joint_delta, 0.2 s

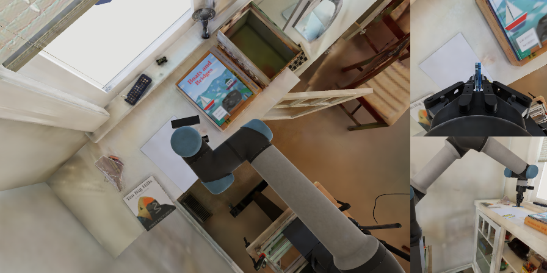R joints -184 -48 68 -111 -90 27, 767 80 490, 2 0 -100, -52 -85 -1, 14. Camera 714 58 1227, 5 -4 -100, -68 -73 0

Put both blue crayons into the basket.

R443484494508500407486
